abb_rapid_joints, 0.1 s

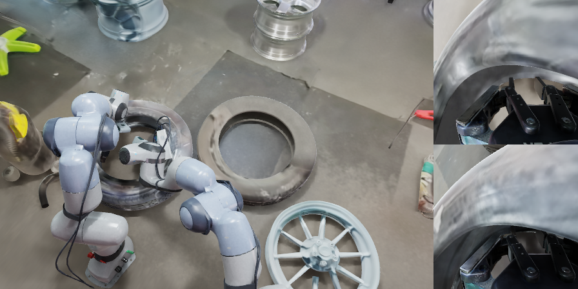R joints 41 59 29 -70 -80 118 -24, 522 325 66, 68 -11 -73, -63 -59 -50, 40. L joints 19 29 10 -113 18 99 73, 324 584 75, -73 4 -68, 55 62 -56, 40. Camera -90 -215 1337, 48 22 -85, 42 -91 0
T_ROB_R: MoveAbsJ [41.1,59.2,28.9,-70.2,-79.6,118.0,-24.2], vmax, fine, tool0;
T_ROB_R: g_MoveTo 39.9;
T_ROB_L: MoveAbsJ [18.6,28.6,10.2,-113.2,17.8,99.4,72.5], vmax, fine, tool0;
T_ROB_L: g_MoveTo 39.7;

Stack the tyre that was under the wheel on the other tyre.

T_ROB_R: MoveAbsJ [40.5,58.7,29.2,-70.8,-79.4,118.3,-26.2], vmax, fine, tool0;
T_ROB_R: g_MoveTo 39.7;
T_ROB_L: MoveAbsJ [18.9,29.5,10.7,-111.7,18.4,99.0,73.0], vmax, fine, tool0;
T_ROB_L: g_MoveTo 40.3;
